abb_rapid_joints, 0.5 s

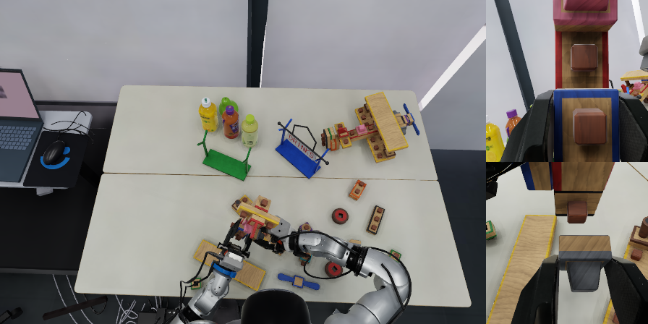R joints -68 -59 71 -20 75 17 11, 258 21 140, 23 85 -47, 94 -31 -11, 31. L joints 0 34 -26 -35 0 -12 17, 264 58 228, 83 -41 38, -32 -91 -26, 31. Camera 41 49 1048, 44 2 -90, 2 -100 -2
T_ROB_R: MoveAbsJ [-67.6,-59.1,70.7,-20.5,74.7,16.9,10.7], vmax, fine, tool0;
T_ROB_R: g_MoveTo 30.7;
T_ROB_L: MoveAbsJ [0.2,33.5,-26.4,-35.0,-0.5,-11.6,17.0], vmax, fine, tool0;
T_ROB_L: g_MoveTo 31.4;

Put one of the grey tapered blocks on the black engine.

T_ROB_R: MoveAbsJ [-68.4,-58.6,69.7,-20.3,75.1,16.8,11.6], vmax, fine, tool0;
T_ROB_R: g_MoveTo 16.7;
T_ROB_L: MoveAbsJ [0.3,33.5,-26.4,-35.2,0.4,-11.7,17.1], vmax, fine, tool0;
T_ROB_L: g_MoveTo 16.7;
